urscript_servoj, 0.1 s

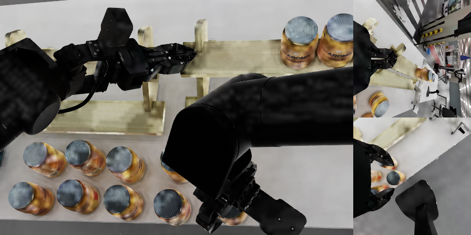R joints -86 -36 118 -108 66 -52 39, 281 -144 101, 0 -1 -100, -81 59 0, 78. L joints -45 20 -58 -70 27 21 -26, 561 -64 151, 37 -75 -55, -90 -44 -1, 0. Camera 158 -192 853, 35 19 -92, 4 -98 -19
servoj([-1.4924, -0.6308, 2.0664, -1.8915, 1.1594, -0.9001, 0.6769]) # right
rq_move(48) # right
servoj([-0.7779, 0.3489, -1.0093, -1.2179, 0.4791, 0.3660, -0.4460]) # left
rq_move(255) # left

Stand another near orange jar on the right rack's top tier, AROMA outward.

servoj([-1.4734, -0.6388, 2.0548, -1.8987, 1.1616, -0.8935, 0.6899]) # right
rq_move(47) # right
servoj([-0.7701, 0.3522, -1.0178, -1.2144, 0.4746, 0.3737, -0.4428]) # left
